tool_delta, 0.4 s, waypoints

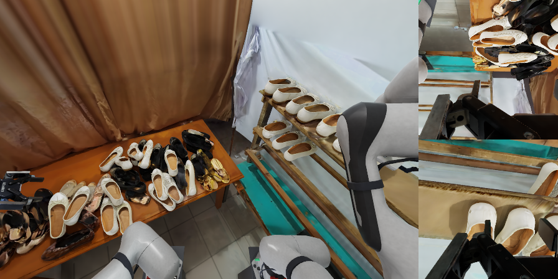R 494 405 355, 35 90 26, -60 0 80, 62. L -623 627 304, 61 71 36, -51 0 86, 88. Camera 1092, 2 73 68, 100 -3 0

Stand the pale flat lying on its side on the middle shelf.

R627608548495502495520 L500500500500500500500
